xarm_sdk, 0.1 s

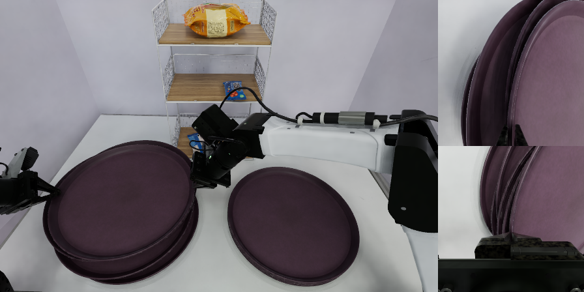R 287 66 126, 13 53 -84, -8 85 52, 4. L 250 417 128, 55 -37 -75, 9 -86 50, 7. Camera -84 5 589, 75 0 -66, 1 -100 1
right.set_servo_cartesian([287.3, 66.1, 126.3, 148.1, 8.9, -179.9])
right.set_gripper_position(35)
left.set_servo_cartesian([249.6, 417.2, 128.0, 146.3, -26.3, 22.4])
left.set_gripper_position(60)

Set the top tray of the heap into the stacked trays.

right.set_servo_cartesian([285.1, 71.8, 121.1, 147.6, 9.1, -179.4])
right.set_gripper_position(0)
left.set_servo_cartesian([248.7, 415.2, 125.4, 146.3, -26.1, 22.4])
left.set_gripper_position(0)
